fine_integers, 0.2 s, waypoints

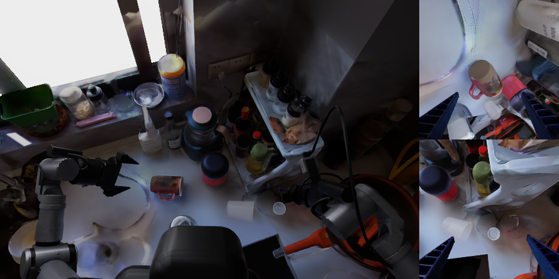R 344 -319 304, 54 16 -83, 24 -97 -3, 103. L 431 246 141, 26 -56 -79, 80 -33 50, 97. Camera 45 -33 1169, 47 -1 -88, 1 -100 2
34400,-31884,30409,-28936,-3439,-8857,10340,43056,24586,14106,21382,12502,-824,9708

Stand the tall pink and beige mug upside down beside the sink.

34400,-31884,30409,-28936,-3439,-8856,10340,42699,22750,11961,19973,14232,-3061,9707
